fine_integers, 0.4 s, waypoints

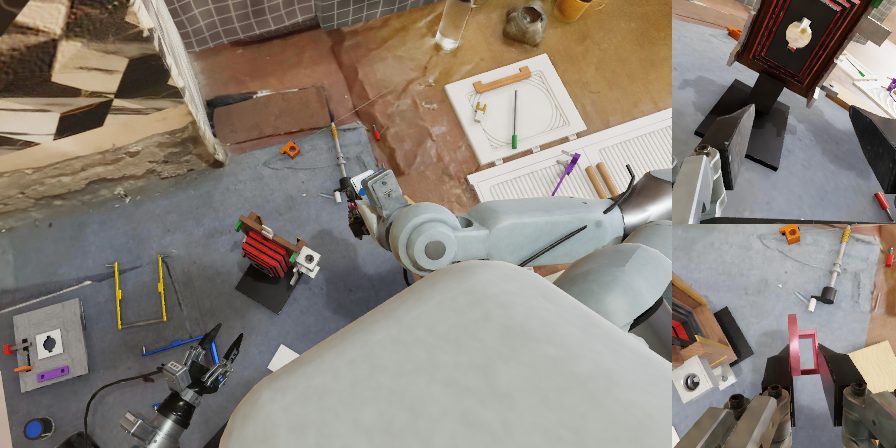R 335 -169 298, 50 1 -87, 0 -100 -1, 17. L 284 157 153, 48 -86 -17, -73 -50 47, 61. Camera 98 18 1202, 25 -15 -96, -52 -85 0
33498,-16931,29809,-30265,-31,-8120,1703,28393,15653,15339,18198,-5267,11352,6096

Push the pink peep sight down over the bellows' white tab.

36389,-6116,31719,-29107,-4603,-7738,204,28390,15657,15335,18209,-5261,11351,6020
